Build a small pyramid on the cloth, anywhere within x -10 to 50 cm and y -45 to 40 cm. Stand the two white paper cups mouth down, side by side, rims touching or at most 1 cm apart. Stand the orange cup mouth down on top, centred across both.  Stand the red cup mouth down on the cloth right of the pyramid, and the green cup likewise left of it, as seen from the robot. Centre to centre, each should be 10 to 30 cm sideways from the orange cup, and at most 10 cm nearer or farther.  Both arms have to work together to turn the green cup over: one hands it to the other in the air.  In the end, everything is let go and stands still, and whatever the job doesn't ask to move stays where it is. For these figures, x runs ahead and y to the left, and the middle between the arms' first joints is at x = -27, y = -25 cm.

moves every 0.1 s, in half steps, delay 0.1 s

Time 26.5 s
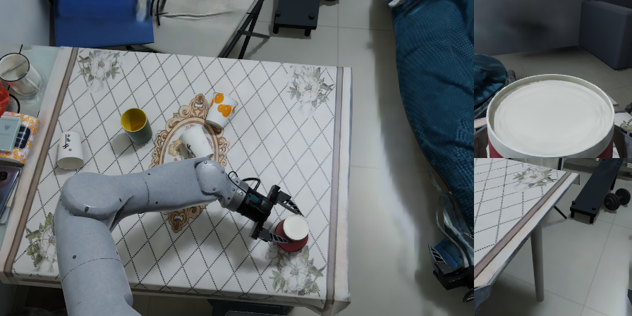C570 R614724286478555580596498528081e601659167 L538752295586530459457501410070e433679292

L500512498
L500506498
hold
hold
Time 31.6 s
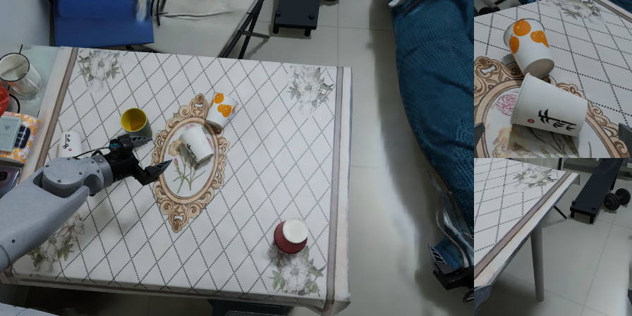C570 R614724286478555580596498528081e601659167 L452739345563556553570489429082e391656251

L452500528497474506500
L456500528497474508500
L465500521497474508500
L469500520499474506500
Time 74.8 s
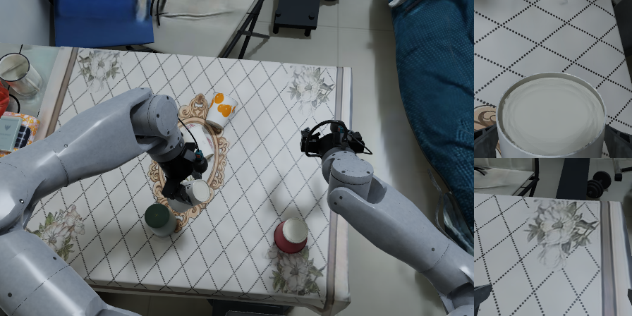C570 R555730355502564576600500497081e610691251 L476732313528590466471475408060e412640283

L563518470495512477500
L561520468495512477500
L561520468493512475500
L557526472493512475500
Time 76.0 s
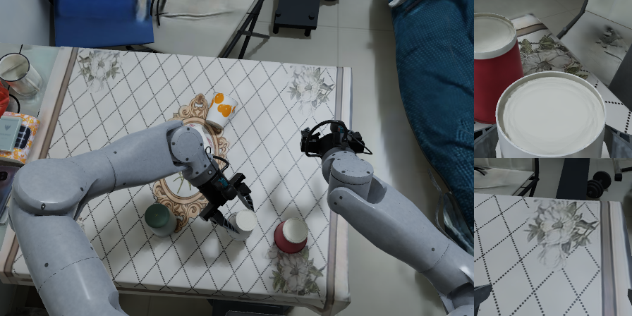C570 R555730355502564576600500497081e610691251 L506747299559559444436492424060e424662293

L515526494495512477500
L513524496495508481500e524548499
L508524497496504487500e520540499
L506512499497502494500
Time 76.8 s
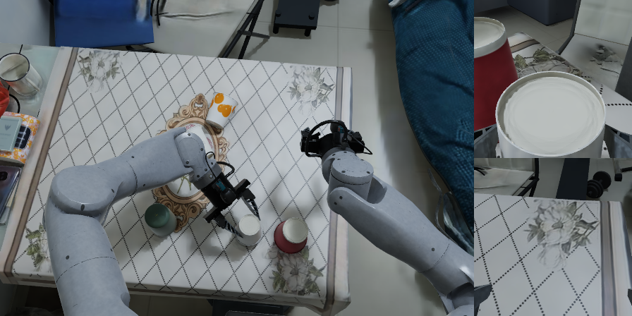C570 R555730355502564576600500497081e610691251 L509755297562546437429499430060e431674294

L502510500
L502510500
L502510500
L502510500
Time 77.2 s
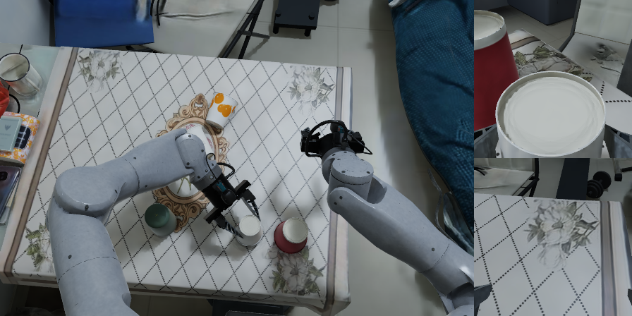C570 R555730355502564576600500497081e610691251 L509757297562546437429499430060e432675294

L502506498
hold
hold
hold
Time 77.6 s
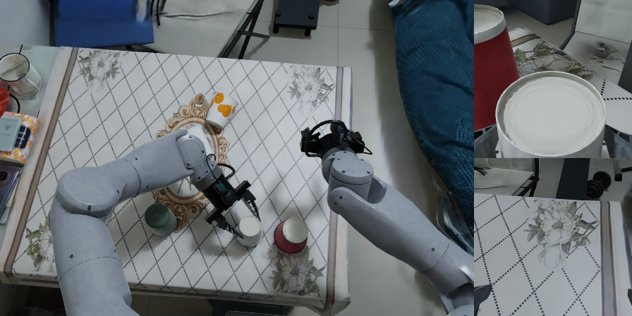C570 R555730355502564576600500497081e610691251 L510758297562546437429499430060e433676294

L500504500
L500508500
L500510500
L500508500
L500506500500500498517
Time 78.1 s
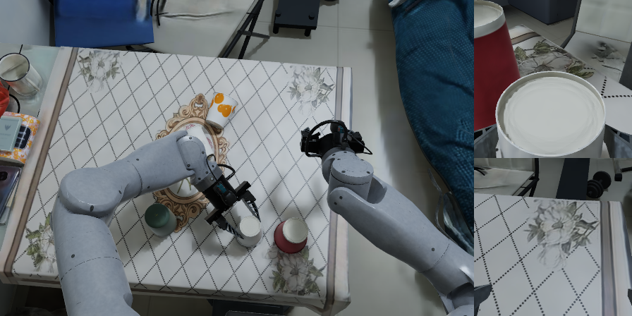C570 R555730355502564576600500497081e610691251 L510759297562546437429500430060e433676294

L500502500500500498517
L500500500500500500510
hold
hold
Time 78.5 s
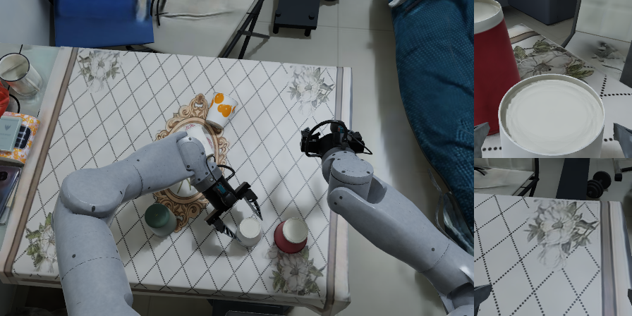C570 R555730355502564576600500497081e610691251 L510760297563546437429500430076e433676293

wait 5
L490476511
L483452522
L477452533506498501507
L477462533510500503507
L477474533519500507500
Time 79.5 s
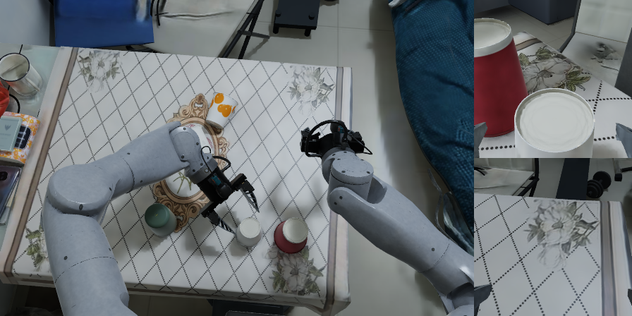C570 R555730355502564576600500497081e610691251 L507753300562547437429501430079e430673294

L479480535529502510500
L477484535533502511500
L479486535535500511500
L477490533535500513500
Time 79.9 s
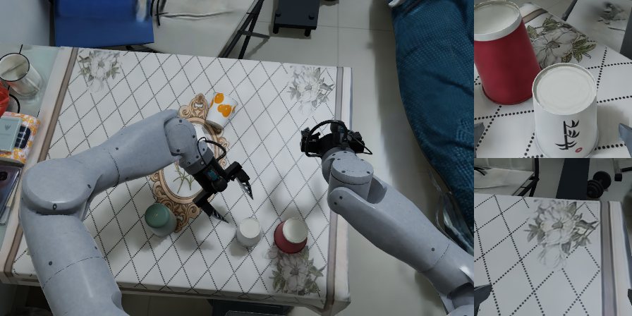C570 R555730355502564576600500497081e610691251 L502749308557565449427510432082e424663293

L477490533535500513500
L479494535535498513500
L479496535535498513500
L479496533533498513500
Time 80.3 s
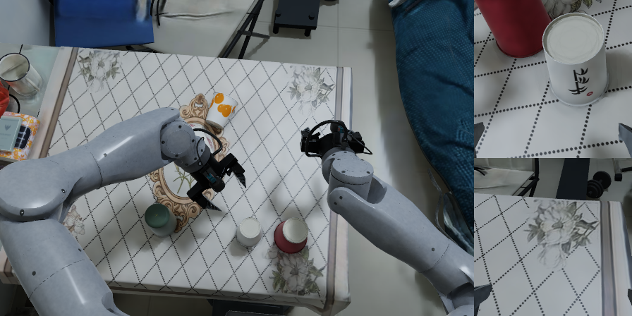C570 R555730355502564576600500497081e610691251 L497748316549581469426520436082e418655290

L479498533532498515500
L479500533532498517500
L479500531532498517500
L479502531532496517500
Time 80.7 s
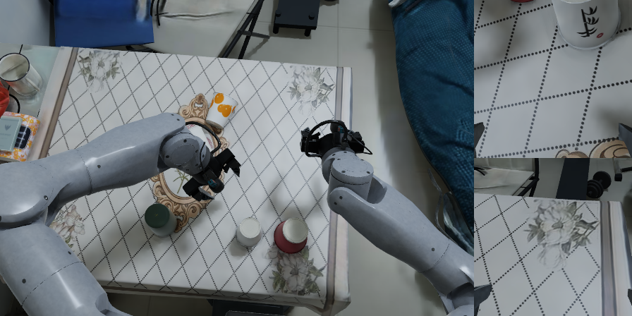C570 R555730355502564576600500497081e610691251 L493748323540591489425526440082e415651288

L479504531530496518500
L481506532527496520500
L483508532527496522500
L484510528527498524500
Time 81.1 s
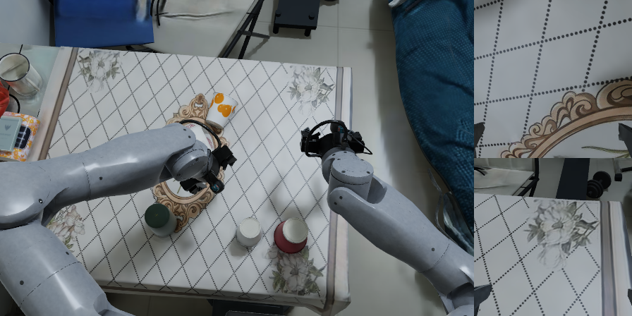C570 R555730355502564576600500497081e610691251 L488749332526596513423529443082e415649287

L484510526527498526500
L487510522524498528500
L487512518522498527500
L490512517520498529500
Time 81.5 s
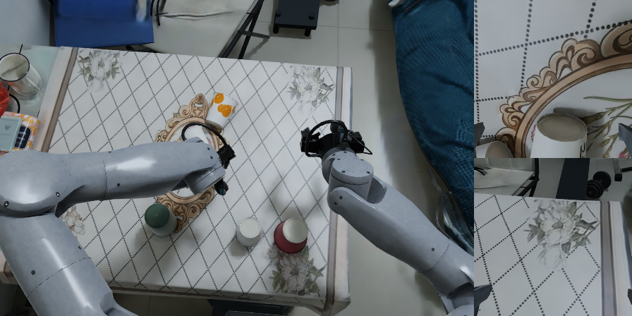C570 R555730355502564576600500497081e610691251 L484751339505593535419524446082e422647292

L490512513518500531500
L497510508510502518500
L495510505509500519500
L488510510514498526500
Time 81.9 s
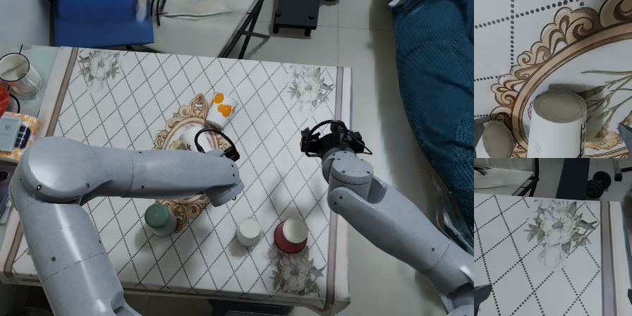C570 R555730355502564576600500497081e610691251 L482752342488588546416516448082e432647297

L499510504509502519500
L495510505507502519500
L493508509511502524500
L497510504507502519500
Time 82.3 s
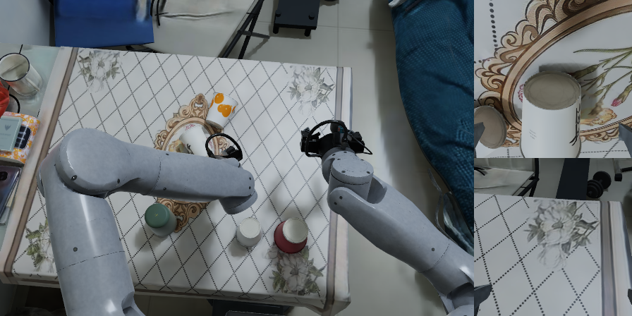C570 R555730355502564576600500497081e610691251 L481753344475581553414507449082e442648301

L497512504504502515500e527518506
L495512505504502513500e520520505
L498510500
L498504500
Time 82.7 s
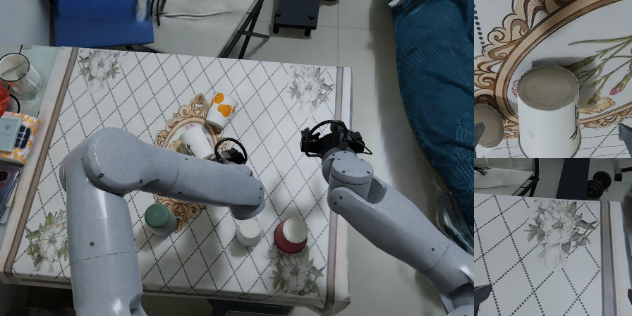C570 R555730355502564576600500497081e610691251 L480755345468576557413500450082e449650303

L496502501
hold
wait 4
L494510513
L490520527
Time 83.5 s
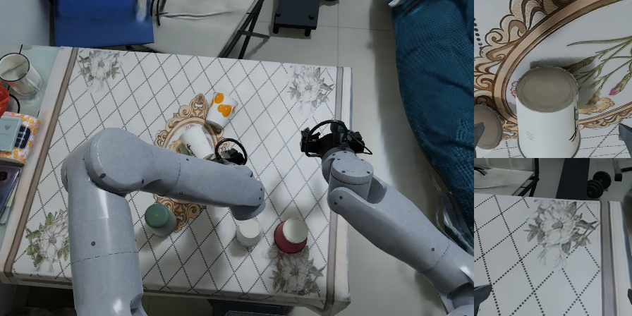C570 R555730355502564576600500497081e610691251 L480756345467576557413500450082e449651303

L488524529
L486524524502498498500
L487524520
L488522516
